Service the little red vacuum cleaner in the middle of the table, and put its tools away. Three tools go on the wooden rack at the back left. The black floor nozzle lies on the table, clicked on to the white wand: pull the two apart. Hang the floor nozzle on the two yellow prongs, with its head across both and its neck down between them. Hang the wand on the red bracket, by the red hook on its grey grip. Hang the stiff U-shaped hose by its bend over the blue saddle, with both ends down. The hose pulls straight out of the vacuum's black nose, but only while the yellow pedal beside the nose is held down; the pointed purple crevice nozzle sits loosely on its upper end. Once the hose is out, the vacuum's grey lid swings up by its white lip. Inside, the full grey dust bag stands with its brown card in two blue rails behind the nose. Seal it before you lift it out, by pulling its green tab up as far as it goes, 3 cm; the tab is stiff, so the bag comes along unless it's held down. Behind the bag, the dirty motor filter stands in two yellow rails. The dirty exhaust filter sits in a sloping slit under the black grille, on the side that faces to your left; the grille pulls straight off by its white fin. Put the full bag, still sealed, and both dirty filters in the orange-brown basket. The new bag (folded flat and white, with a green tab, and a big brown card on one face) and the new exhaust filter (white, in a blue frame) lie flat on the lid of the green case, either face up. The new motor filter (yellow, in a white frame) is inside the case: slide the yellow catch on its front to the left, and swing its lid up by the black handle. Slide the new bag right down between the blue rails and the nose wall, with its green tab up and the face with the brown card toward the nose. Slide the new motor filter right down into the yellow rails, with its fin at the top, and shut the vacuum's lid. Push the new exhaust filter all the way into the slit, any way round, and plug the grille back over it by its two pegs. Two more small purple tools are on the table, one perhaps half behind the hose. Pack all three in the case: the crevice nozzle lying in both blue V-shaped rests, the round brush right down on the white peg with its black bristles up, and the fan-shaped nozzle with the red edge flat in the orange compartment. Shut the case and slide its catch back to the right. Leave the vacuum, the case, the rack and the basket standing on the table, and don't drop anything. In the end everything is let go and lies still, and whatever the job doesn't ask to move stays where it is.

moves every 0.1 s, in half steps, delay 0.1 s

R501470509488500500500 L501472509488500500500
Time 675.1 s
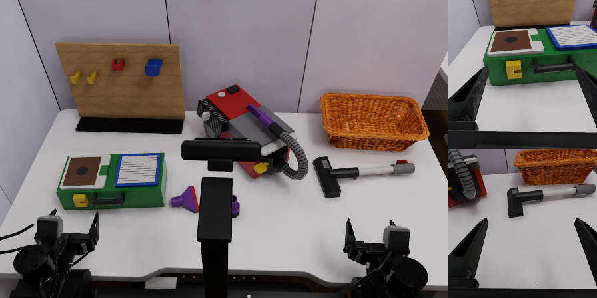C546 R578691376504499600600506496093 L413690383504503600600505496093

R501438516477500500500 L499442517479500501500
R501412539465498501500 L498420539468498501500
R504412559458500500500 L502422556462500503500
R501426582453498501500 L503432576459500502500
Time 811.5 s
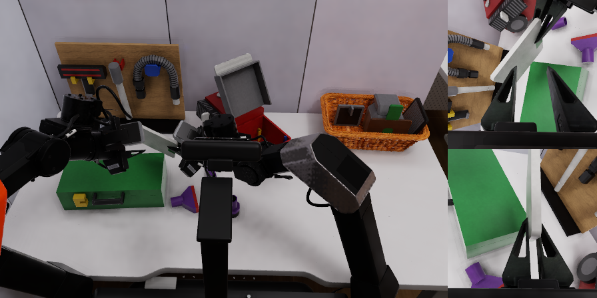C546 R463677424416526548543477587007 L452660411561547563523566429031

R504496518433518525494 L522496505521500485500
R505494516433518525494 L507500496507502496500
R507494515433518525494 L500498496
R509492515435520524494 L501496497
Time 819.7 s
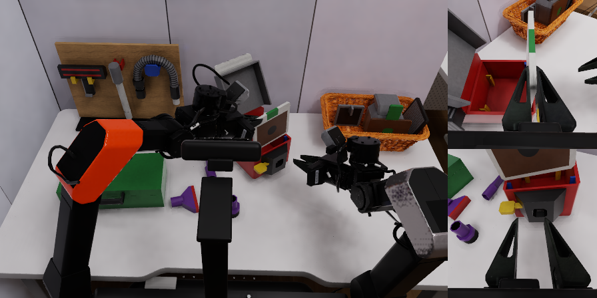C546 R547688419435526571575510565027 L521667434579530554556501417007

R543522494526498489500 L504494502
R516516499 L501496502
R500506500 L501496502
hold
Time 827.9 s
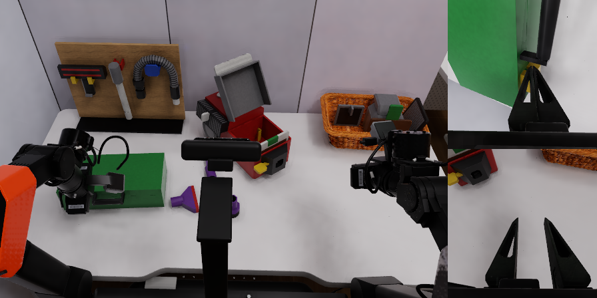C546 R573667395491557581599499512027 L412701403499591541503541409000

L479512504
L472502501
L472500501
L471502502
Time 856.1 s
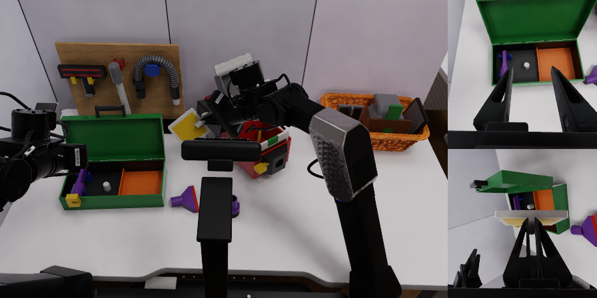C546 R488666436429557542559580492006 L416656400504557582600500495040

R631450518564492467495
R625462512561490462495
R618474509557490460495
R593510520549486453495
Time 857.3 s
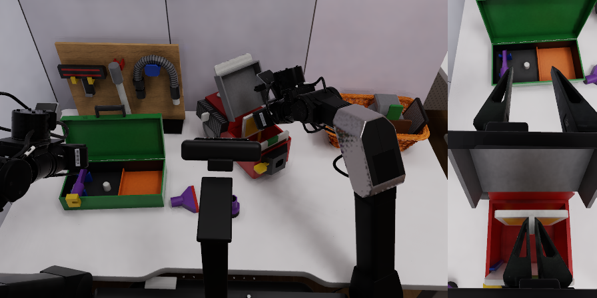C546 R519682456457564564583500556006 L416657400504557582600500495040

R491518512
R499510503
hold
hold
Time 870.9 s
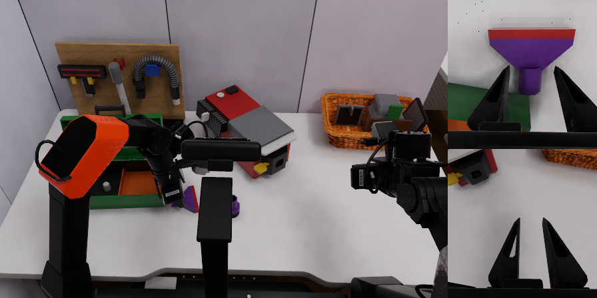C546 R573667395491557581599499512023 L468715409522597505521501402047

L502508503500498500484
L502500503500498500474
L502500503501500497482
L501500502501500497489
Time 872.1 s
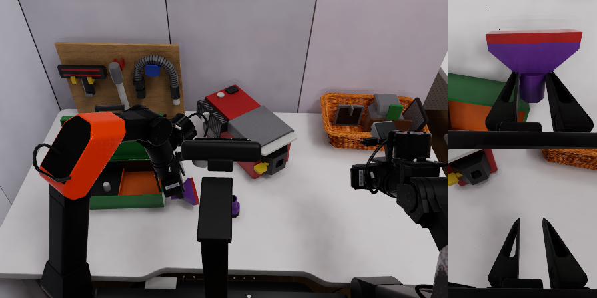C546 R573667395491557581599499512023 L468706410522597505522500402026

L500496500
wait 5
R468518506498480501505 L493468500500494500490
R435538512498460501505 L485438502498486501490
R406560511499444503510 L471406502500472500490
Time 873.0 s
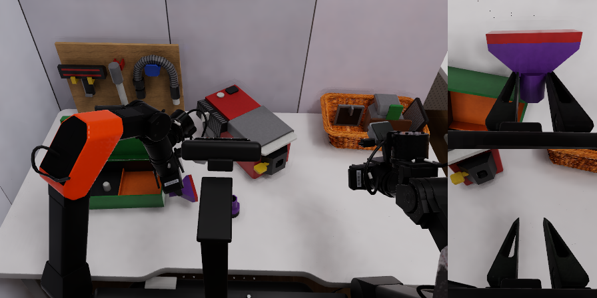C546 R567669396480556580597500525027 L466701409520598504526499403026

R390570512499436503508 L457392499502460499490
R384576511499432503512 L446406500502446499490
R385578512498430501508 L442426505503436501490
R388584513496432500509 L444456512501432502490
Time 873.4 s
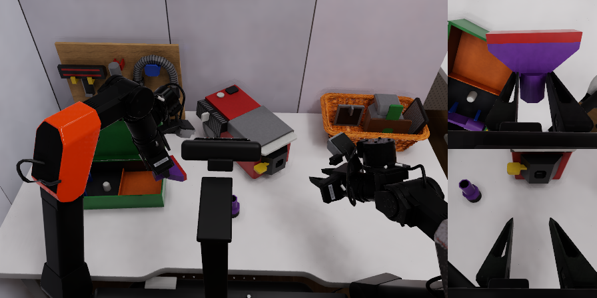C546 R544680398443552564574500567041 L457683408516598510559499419026

R385586515496432500505 L448474516502432499490
R385588515494434499500 L451492519502434499490
R384588518494434499500 L452502518501432502490
R402580516494444499500 L458526526500432500490
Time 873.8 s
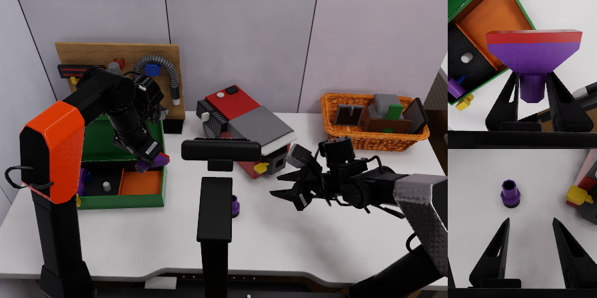C546 R522692399419549531534497594046 L447681411509598517590499457026

R419570517494454499500 L463546535503434498490
R456546513493474497500 L473586540500448500490
R483524511495492496500 L485612540498462501490
R498508504 L491606527498474501490
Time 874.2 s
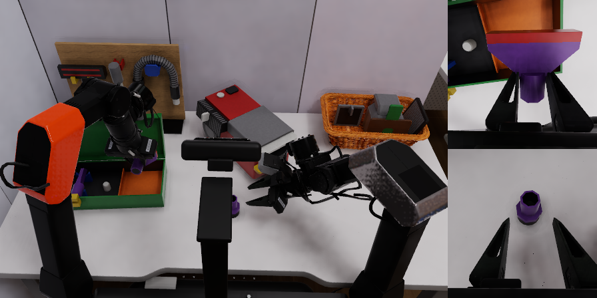C546 R512702401415551513515500599046 L443696420503598522600498495026

L491588512500484500490
L493548504500492500490
L494516501
L499502506
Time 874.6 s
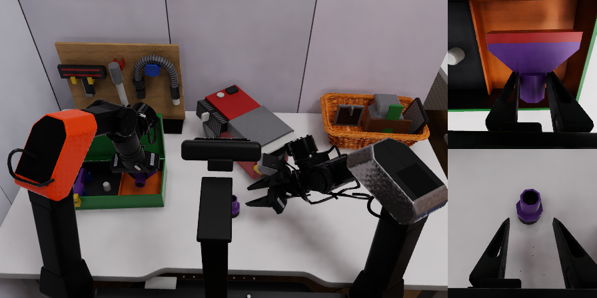C546 R512701401415551513515500599046 L442705420502598521600498500026

L500500504
L499502503
hold
hold
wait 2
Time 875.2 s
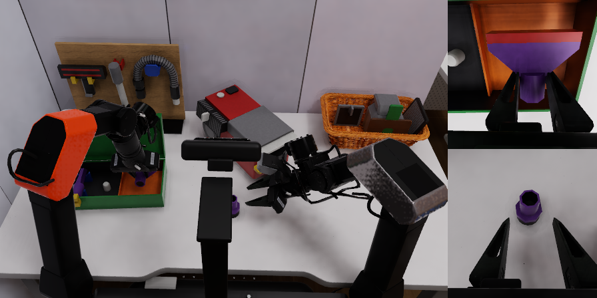C546 R512701401415550513514500599046 L442705421502598522600498501026

L497512502
L495524503499502503490
L496538500
L499544498
L498544497
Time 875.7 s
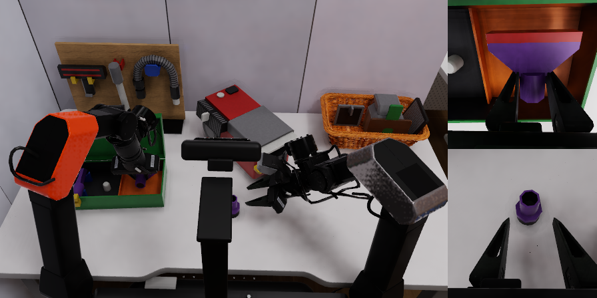C546 R512701401415551513514500599046 L442710422501597523600498501026

L498536497
L498520497500500500516
L501510497500500500516
L501504497498500501512
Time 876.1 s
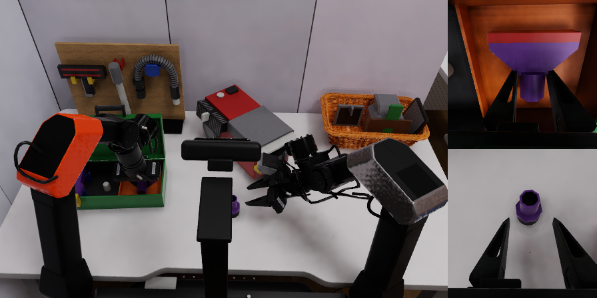C546 R512701401415551513514500599046 L441715422501597523600499501039

hold
hold
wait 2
L503468493502502499500
L504434488
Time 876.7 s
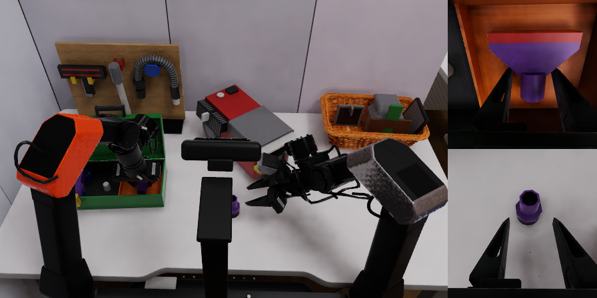C546 R512701401415551513514500599046 L441714421500598521600500501041

L504420488
L501424490503500498500
L500456493
L502480499
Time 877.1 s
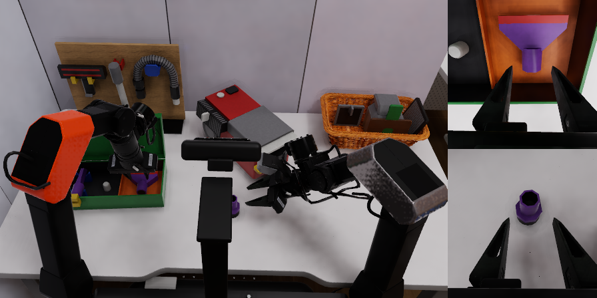C546 R512701401415551513514500599046 L441702419501598522600499501041

L502494499
hold
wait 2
R480510503498494501500
R462520507498488501500
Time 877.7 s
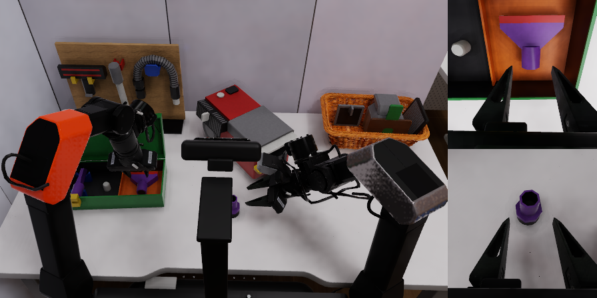C546 R511701401414550512514499599046 L441701419501598522600499501041

R450532507497484499500
R450538507496484498500
R458534505496490498500
R467530504
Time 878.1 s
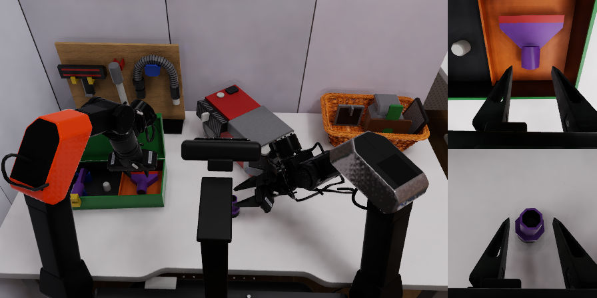C546 R502705403413550504504499600046 L441701419501598522600499501041

R482520502497500499468
R494510501499500498468
R500504500499502498480
R500502500499502498489
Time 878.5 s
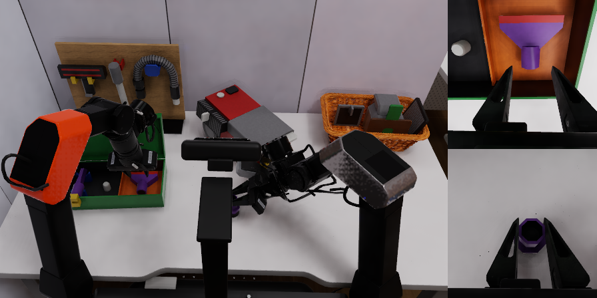C546 R500707403414550503504499600026 L441701419501598522600499501041

R499504498500500500489
R500504500498500501489
R502476499
R502446499501500502490
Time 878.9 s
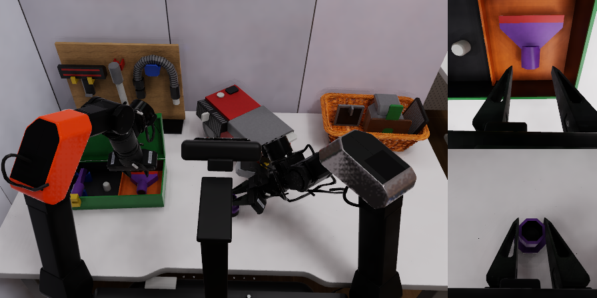C546 R500706403414551502504501600026 L441701419501598522600499501041

R500436500503500501490
R498432504504500502490
R498456501
R498478501
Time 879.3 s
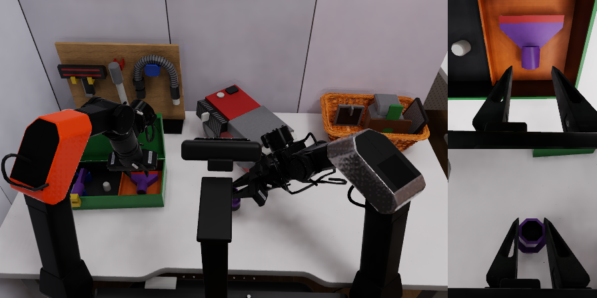C546 R500698403414551503504500600026 L441701419501598522600499501041

R500492500
R498494501
R498494501
R498496501
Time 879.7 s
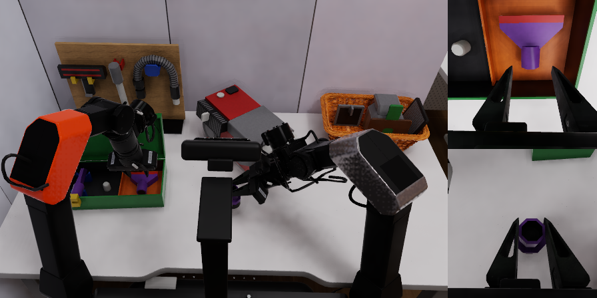C546 R500697403414551503504500600026 L441701419501598522600499501041

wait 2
R494490509479510508490 L510474501506494487505
R486482518459520514490 L520446502511490472505
R479472527446526519490 L534410505520486457510
R477470531438530522490 L541388505525482449508
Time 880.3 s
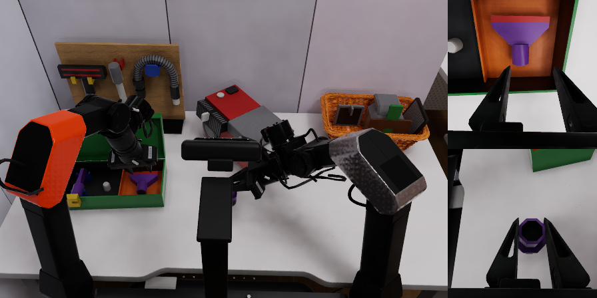C546 R496692404410543501514527595026 L445693418515595527598483506048

R476470526440528521490 L546376502529482444512
R475470520440528521490 L549374503531484443508
R475472520441528523490 L547378499529484444505
R477472519443526521490 L547380497527484445500
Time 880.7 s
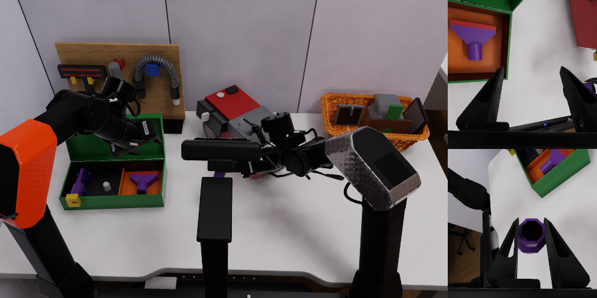C546 R491683410404528506525568569026 L455671420543577546583446513060

R477474519442526520490 L539396495524488455500
R475472520442526520490 L533412496522490463500
R475470520441528523490 L517452497511494479500
R473470521438530522490 L505484497505500492500
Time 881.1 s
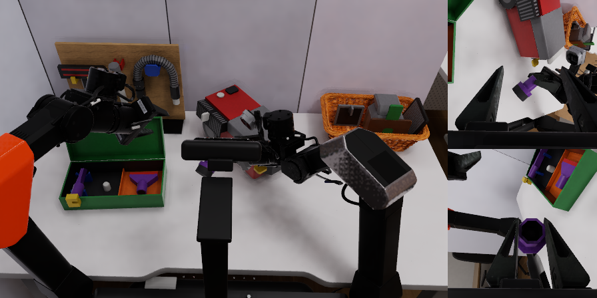C546 R486675415403517516520594527026 L462653419557557559565425510060

R472468520438528522490
R473462521439528524490
R472468522441528523490
R472470522442530524490
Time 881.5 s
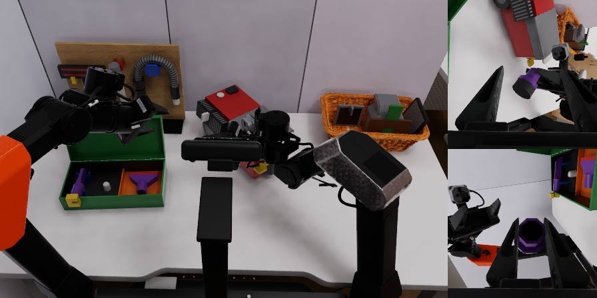C546 R482669419405512531505597477026 L462654419557557559565424510060

R470482521439530524490
R472490520438528522490
R470502521438528522490
R472508522438528522490
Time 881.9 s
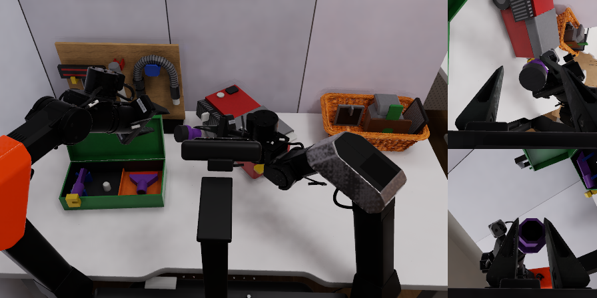C546 R477665424412513546479576438026 L462654419557557559565424510060

R476508518446524519490
R479502515455522519490
R486500508476512510490
R492502503494502501490
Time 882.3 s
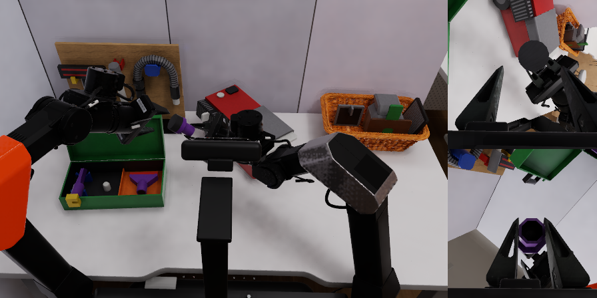C546 R473666426417518553460549423026 L462654419557557559565424510060

R499504503
hold
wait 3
L514516515498500501500
L528530530497500502500
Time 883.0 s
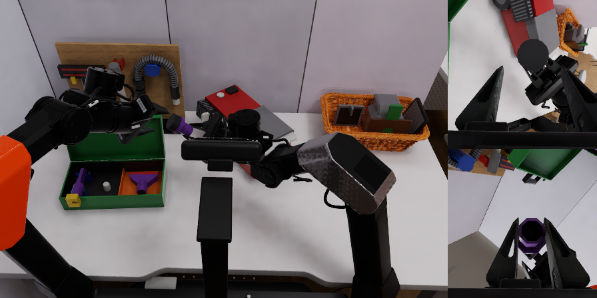C546 R473666426417518553461549422026 L463654420558555560564424509060

L536538534
L537542533495502503500
L530534526
L525530522
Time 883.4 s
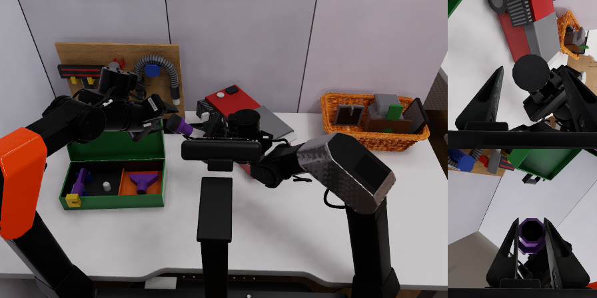C546 R473666426417518553461549422026 L468659426558557559564424510060

L514514510498500501484
L506502501500500500484
L502498496500500500474
L503500498500502500482
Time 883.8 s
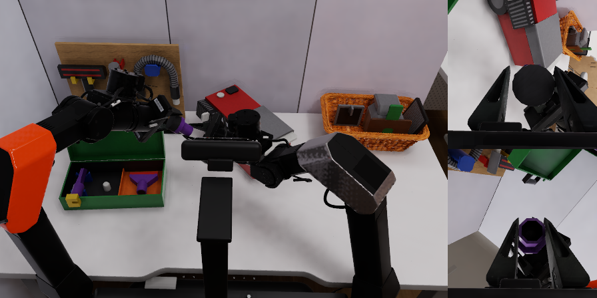C546 R473666426417518553461549422026 L469660427557557559565424510040

L503500498500502500488
L502500499500500500488
L502500499501500502488
hold
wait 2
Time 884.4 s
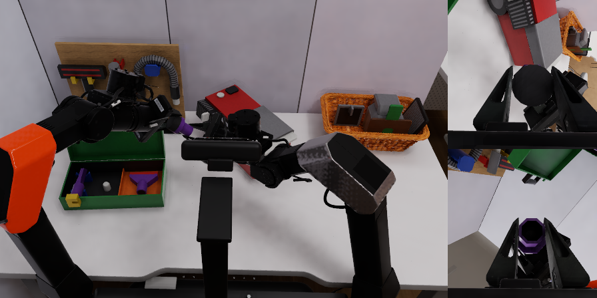C546 R473666426417518553461549422026 L469660427557557559565425510040

hold
R500500500500500500518
R500500500500500500518
R500500500500500500513
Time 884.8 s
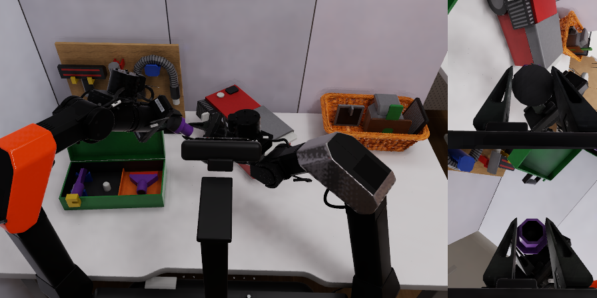C546 R473666427417518553461549422041 L469660427557557559565425510040

hold
hold
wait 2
R524492490
R547484478501502502500
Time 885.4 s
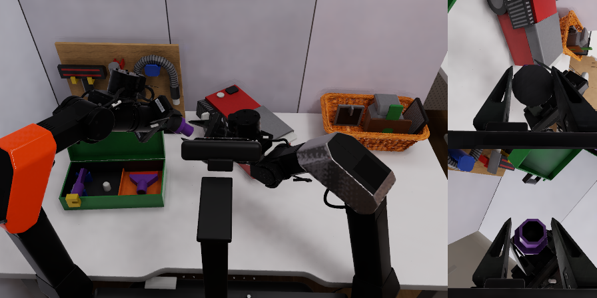C546 R473666426417518553461549422042 L469660427557557559565425510040

R554484469
R553484467
R531490478
R516494492
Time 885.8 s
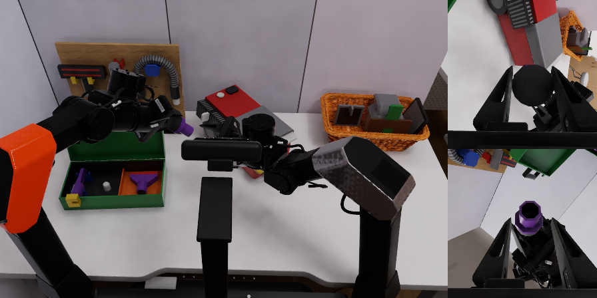C546 R481664421417517554460550423042 L469660427557557559565425510040

R506496499
R504504500
R503506501
R503506501
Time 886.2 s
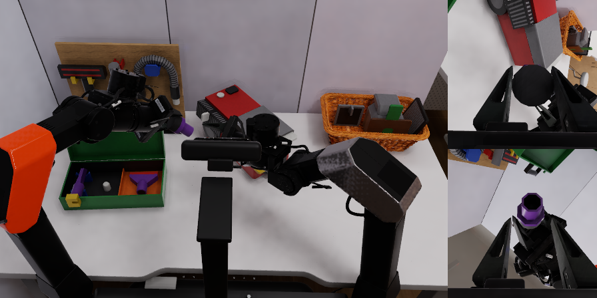C546 R482663420417516554460550423042 L469660427557557559565425510040

R503504501
hold
hold
hold
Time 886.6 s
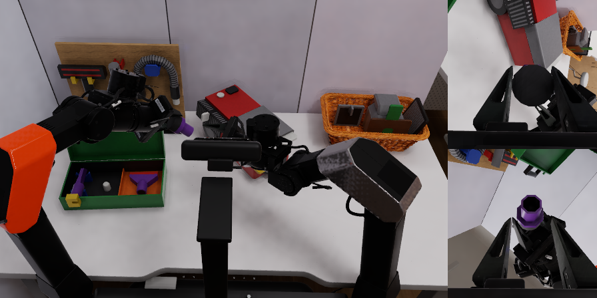C546 R482664421418517554460550423042 L469660427557557559565425510040

hold
R531504490510492478500 L471516499500500512490
R564506482521488459500 L442532498502500522490
R596486476532486449500 L415552496499500533490
R607470467536482445500 L401562496499500540490
R613468465538482443500 L395570494501500544490
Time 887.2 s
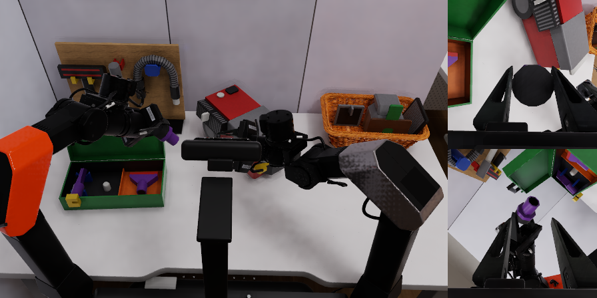C546 R497670416423541549495572431042 L456670427545568558581441506040

R613464465541482444500 L393572494501500544490
R613472465540484442500 L393572494500498545490
R611476466539484441500 L394570495501498544490
R611478466539484441500 L395570494501500544490
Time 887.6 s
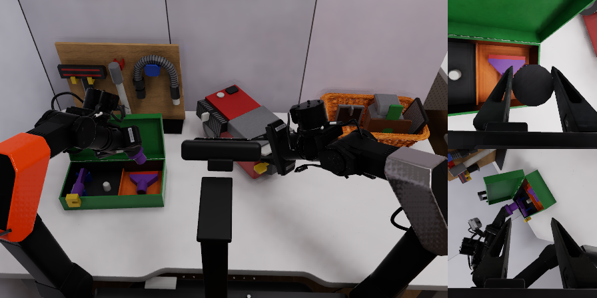C546 R519669410438560551539580454042 L436685426522578558596471503040

R608480466539484441500 L395570494501498544490
R608482466539484441500 L412562496499498536490
R608484466539482441500 L430554494499500529490
R610486465537482439500 L461530498500500514490
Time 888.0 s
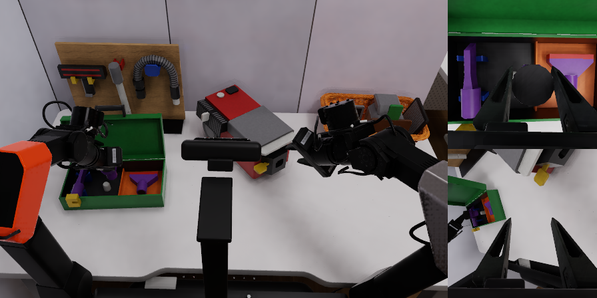C546 R540669404460569561577561482042 L419697425502581559600497501040

R610490465537484439500 L485512498
R609490463537484439500
R609492460537484439500
R598492465534486448500
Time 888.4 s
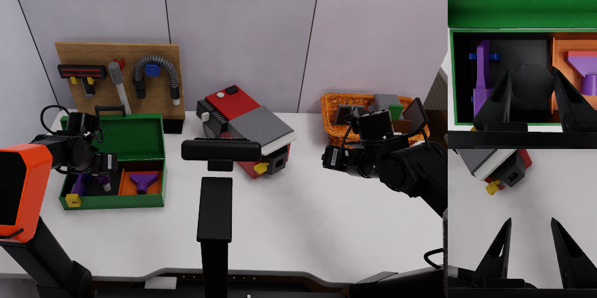C546 R562668399481565573598520507042 L417698424500581558600499502040

R586492468531490455500
R548492479520498476500
R516494488508502495500
R500494496
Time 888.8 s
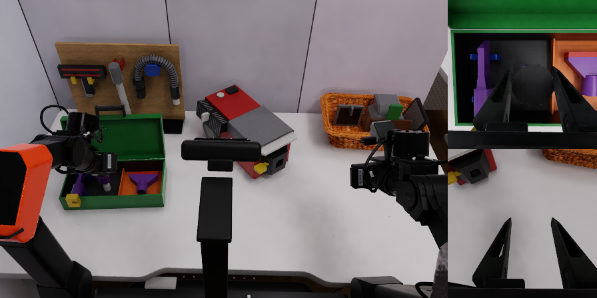C546 R573667395491557581599499512042 L416698425500581558600499502040

hold
hold
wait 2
L503508501
L504514500
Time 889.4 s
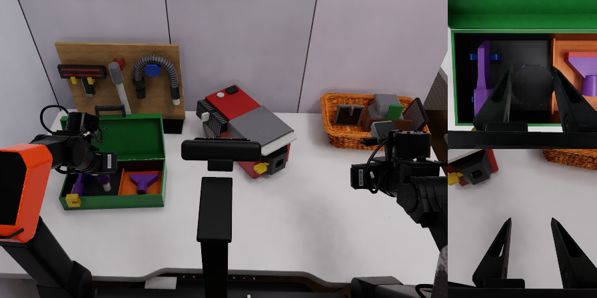C546 R573667395490557581599499513042 L417698425500580560600499502040

L505520497
L502522496499500498490
L501522497
L501522497
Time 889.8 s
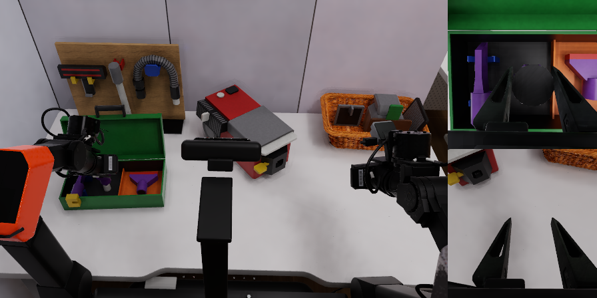C546 R573667395490557581599499513042 L417701425500580560600499502040

L501516497
L500512496
L500512493
L500512493
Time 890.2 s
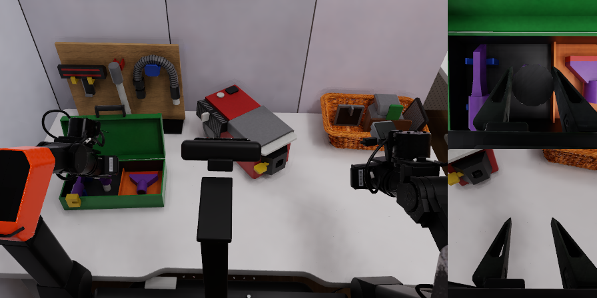C546 R573667395490557581599499513042 L417701426500579562600498502040

L499512494
L500512493
L499512494
L499510494
L500510493
L499510494
L499510494
L499510494
L499510494
L499510494
L501494494498498501490
L502480496500500500490
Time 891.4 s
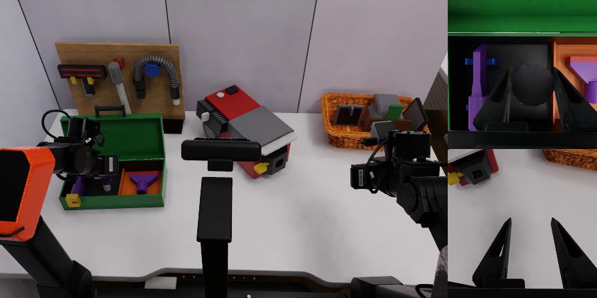C546 R573667395490557581599499513042 L417701426500579562600498503040

L502478496498502501490
L501474502500500500490
L501476506
L504478510507502500490
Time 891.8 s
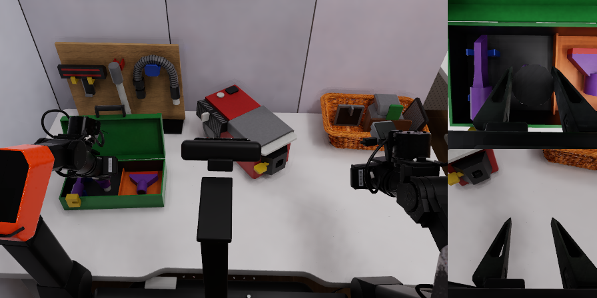C546 R573667395490557581599499513042 L416701424499582557600499503040

L504482510509502499490
L504482510509500499490
L504482510507500500490
L505480511509502499490
L503484508506502499490
L500490504
